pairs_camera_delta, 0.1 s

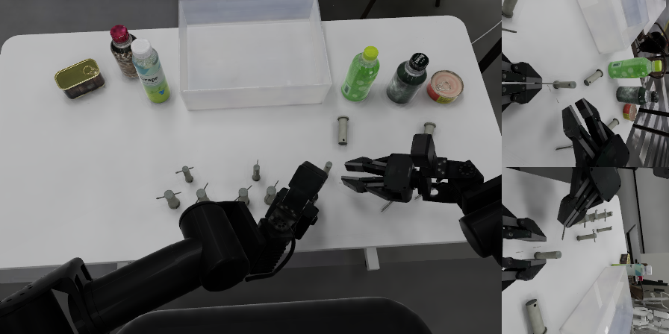R 207 14 840, -86 -7 50, 31 -86 41, 26. L 118 52 826, 44 -34 83, 82 53 -21, 2. Camera 846, 0 -38 -93

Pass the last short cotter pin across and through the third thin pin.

R: position x=-10 y=-5 z=+20 rotation rx=+2.9 ry=-1.1 rz=-2.6 grip=+1 | L: position x=+6 y=-4 z=+5 rotation rx=-0.1 ry=-0.1 rz=+0.1 grip=-2
